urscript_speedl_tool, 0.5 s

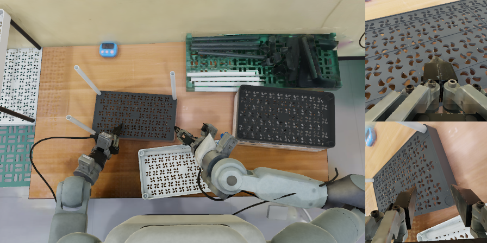R -8 1003 192, -45 71 55, 69 66 -29, 43. L -225 1067 224, 36 47 81, 91 1 -41, 0. Camera 1104, 0 98 22, 100 0 0

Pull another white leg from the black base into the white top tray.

speedl(in_tool([0.092, -0.050, 0.041, -0.29, 0.32, -0.94]), a=5) # right
rq_move(136) # right
speedl(in_tool([0.000, 0.000, 0.000, 0.00, 0.00, 0.00]), a=5) # left
rq_move(255) # left
